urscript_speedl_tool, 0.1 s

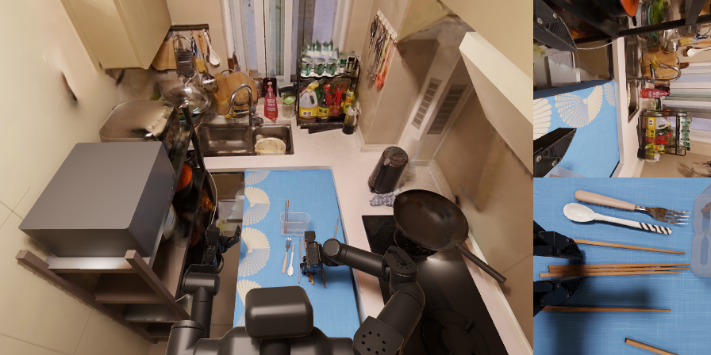R 167 1288 530, 0 99 12, 100 0 1, 29. L -214 1116 694, 16 28 94, 99 -1 -17, 108. Camera 1306, -2 75 66, 100 3 0

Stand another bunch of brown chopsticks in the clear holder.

speedl(in_tool([0.134, 0.002, 0.000, 0.02, 0.13, 0.01]), a=5) # right
rq_move(182) # right
speedl(in_tool([0.000, 0.000, 0.000, 0.00, 0.00, 0.00]), a=5) # left
rq_move(0) # left
